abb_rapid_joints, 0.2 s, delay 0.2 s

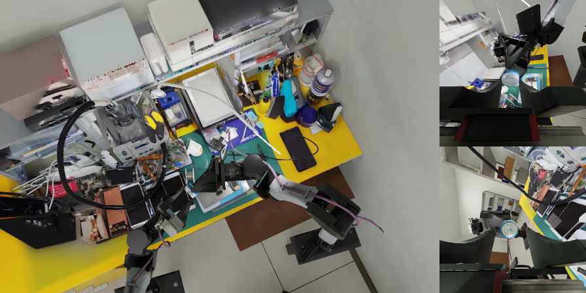R joints 38 98 47 53 -40 73, 262 70 220, 21 98 2, 31 -4 -95, 73. L joints -21 52 16 44 42 16, 242 102 225, 44 -89 10, -82 -44 -36, 41. Camera 22 52 1463, 26 -7 -96, -27 -96 -1
T_ROB_R: MoveAbsJ [38.3,98.3,47.3,53.0,-39.6,73.2], vmax, fine, tool0;
T_ROB_R: g_MoveTo 72.8;
T_ROB_L: MoveAbsJ [-21.4,52.4,16.3,44.2,42.4,16.0], vmax, fine, tool0;
T_ROB_L: g_MoveTo 40.6;

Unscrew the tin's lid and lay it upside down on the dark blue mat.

T_ROB_R: MoveAbsJ [38.0,90.4,46.9,29.8,-45.6,53.0], vmax, fine, tool0;
T_ROB_R: g_MoveTo 73.7;
T_ROB_L: MoveAbsJ [-22.5,51.4,11.9,41.9,52.6,37.1], vmax, fine, tool0;
T_ROB_L: g_MoveTo 0.0;
